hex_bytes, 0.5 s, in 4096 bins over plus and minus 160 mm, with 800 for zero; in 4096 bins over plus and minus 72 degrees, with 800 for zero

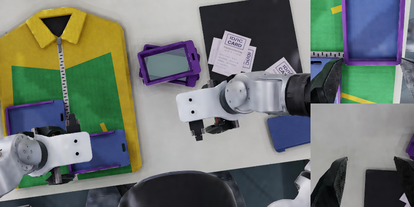R 91 937 126, -34 94 -6, -18 0 98, 56. L -153 931 48, 33 94 5, 17 -1 -99, 66. Camera 987, 0 99 15, 100 0 0

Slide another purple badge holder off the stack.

99CBD184982C77C77A0AE4228226CA8038068015EE
